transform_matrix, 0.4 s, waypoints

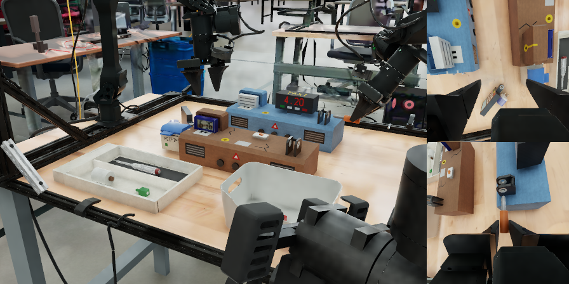R 152 -224 100, -20 50 -84, 96 -5 -26, 14. L 82 164 142, -11 -17 -98, -99 11 10, 79. Camera -844 -372 426, 81 45 -38, 49 -87 -1
right matrix: 0.176 0.964 -0.200 0.152 0.862 -0.053 0.505 -0.224 0.476 -0.261 -0.840 0.100; gripper: 0.014
left matrix: -0.093 -0.989 -0.115 0.082 -0.979 0.112 -0.172 0.164 0.183 0.097 -0.978 0.142; gripper: 0.079

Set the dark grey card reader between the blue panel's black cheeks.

right matrix: 0.181 0.963 -0.197 0.152 0.858 -0.057 0.511 -0.224 0.481 -0.262 -0.837 0.100; gripper: 0.000
left matrix: 0.470 -0.869 -0.158 0.109 -0.880 -0.446 -0.166 0.193 0.074 0.217 -0.973 0.124; gripper: 0.080
